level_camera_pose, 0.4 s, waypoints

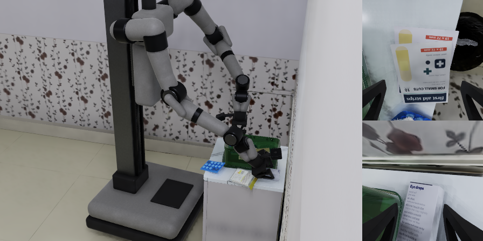R 369 1059 1529, 69 69 22, -7 38 -92, 53. L 266 1051 1807, -1 100 -1, 16 1 99, 88. Base. Camera 1091, 0 47 88, 100 0 0
R592765632569569522493538408053 L566763702499600499516501599088 B500500500

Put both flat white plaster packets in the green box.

R592765633569570518493531405043 L566763702499600499516501599090
